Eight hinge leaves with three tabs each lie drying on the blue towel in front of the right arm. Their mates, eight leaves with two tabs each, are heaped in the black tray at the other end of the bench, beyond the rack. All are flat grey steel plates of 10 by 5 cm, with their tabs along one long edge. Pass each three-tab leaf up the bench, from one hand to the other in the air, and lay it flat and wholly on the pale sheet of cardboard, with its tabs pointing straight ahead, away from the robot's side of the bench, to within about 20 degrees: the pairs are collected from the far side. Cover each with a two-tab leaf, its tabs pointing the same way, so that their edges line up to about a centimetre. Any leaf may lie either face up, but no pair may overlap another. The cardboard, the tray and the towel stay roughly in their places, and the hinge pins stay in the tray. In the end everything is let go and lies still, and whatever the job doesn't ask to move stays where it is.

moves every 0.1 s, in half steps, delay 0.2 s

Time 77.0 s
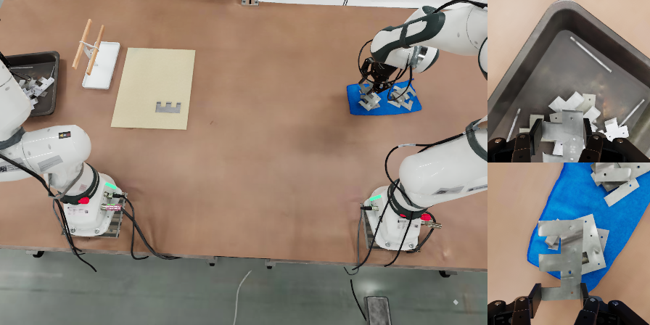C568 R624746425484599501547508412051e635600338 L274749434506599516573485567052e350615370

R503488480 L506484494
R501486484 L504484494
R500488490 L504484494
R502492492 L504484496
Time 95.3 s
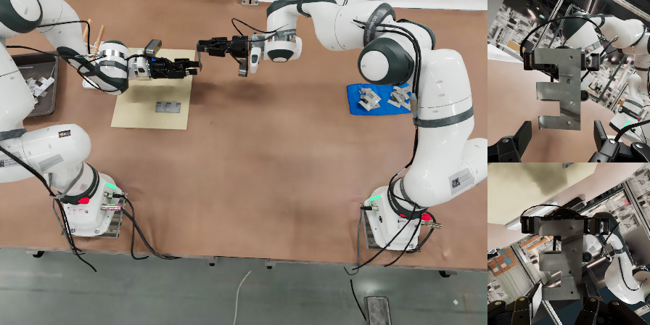C568 R463714446400501502498452412051e597644376 L465732435600495498496450413076e362630389

L509494512504494498500
L508496510504494498500
L504498508
L500500504
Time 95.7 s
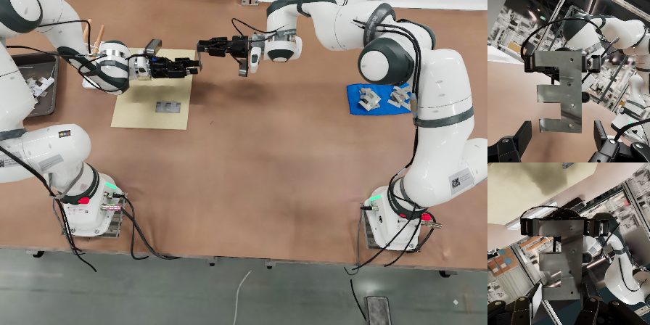C568 R463714446400501502498452412051e597644376 L467731437600495500497452413076e362630389

hold
hold
hold
hold
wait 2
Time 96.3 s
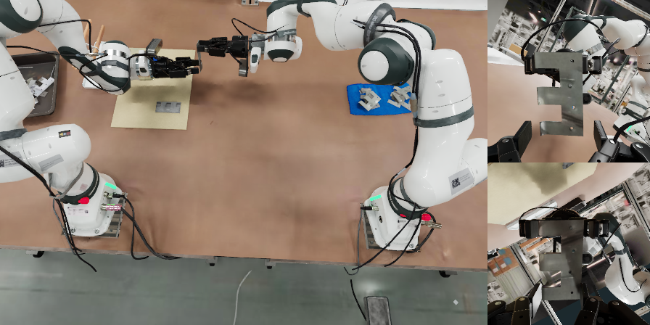C568 R463714446400501502498452412051e597644376 L467731437600494501498452412076e362630389

hold
hold
hold
hold
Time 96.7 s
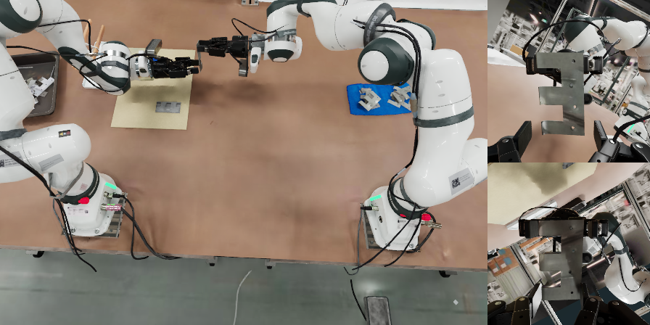C568 R463714446400501502498452412051e597644376 L466731437600494501498452412076e361631389

hold
hold
L500500498500500500460
L500500498500500500460
L500500498500500500460
